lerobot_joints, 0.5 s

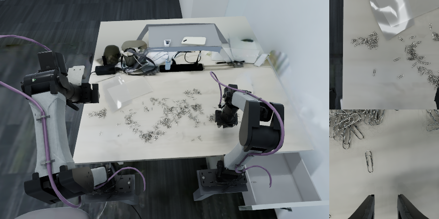R joints -11 93 51 -50 0 2, 243 -298 52, -4 0 -100, -24 -97 1, 20. L joints 12 74 90 -78 6 11, 275 290 321, 49 -1 -87, -1 -100 1, 90. Camera -135 16 867, 52 -3 -85, -7 -100 0
{"right_j1.pos": -11.3, "right_j2.pos": 93.4, "right_j3.pos": 51.0, "right_j4.pos": -49.7, "right_j5.pos": 0.2, "right_j6.pos": 2.4, "right_grip.pos": 23, "left_j1.pos": 11.9, "left_j2.pos": 73.7, "left_j3.pos": 90.2, "left_j4.pos": -78.2, "left_j5.pos": 6.3, "left_j6.pos": 11.0, "left_grip.pos": 100}

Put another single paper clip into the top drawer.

{"right_j1.pos": -7.4, "right_j2.pos": 96.8, "right_j3.pos": 55.4, "right_j4.pos": -49.3, "right_j5.pos": 0.2, "right_j6.pos": 0.0, "right_grip.pos": 22, "left_j1.pos": 11.9, "left_j2.pos": 73.7, "left_j3.pos": 90.2, "left_j4.pos": -78.2, "left_j5.pos": 6.3, "left_j6.pos": 11.0, "left_grip.pos": 100}
